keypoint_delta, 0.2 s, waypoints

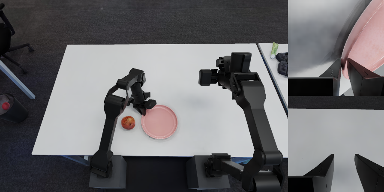R 297 597 445, 1 66 75, 100 -1 -1, 28. L -26 903 395, 22 78 -58, 79 -50 -37, 7. Camera 923, -2 87 49, 100 2 0

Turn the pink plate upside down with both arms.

L504501497492502501503495496
